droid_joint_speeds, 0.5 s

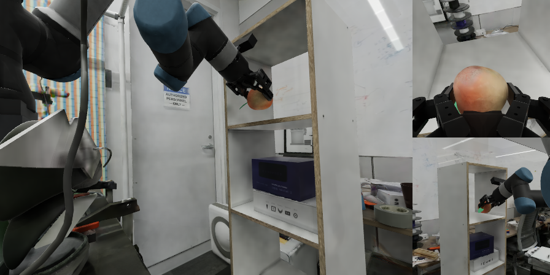R joints -216 -53 133 -221 -60 -12, 601 -122 78, 84 0 -54, -10 -98 -15, 67. Camera 146 -461 -56, 58 81 3, 81 -58 -4

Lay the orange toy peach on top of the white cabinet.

[-0.21, -0.63, 0.34, 0.37, 0.16, -0.16, 0.68]
